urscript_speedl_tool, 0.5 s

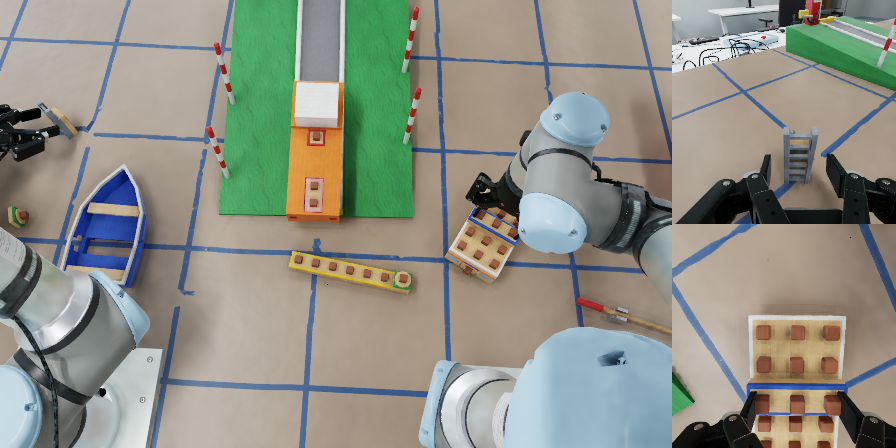R 299 833 355, -2 100 -3, 84 0 -55, 78. L -557 839 569, 58 50 64, 74 0 -67, 59. Camera 900, 1 92 39, 100 -1 0

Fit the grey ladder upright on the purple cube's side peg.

speedl(in_tool([0.000, 0.000, 0.000, 0.00, 0.00, 0.00]), a=5) # right
rq_move(145) # right
speedl(in_tool([0.000, 0.001, 0.013, 0.00, 0.00, 0.00]), a=5) # left
rq_move(82) # left
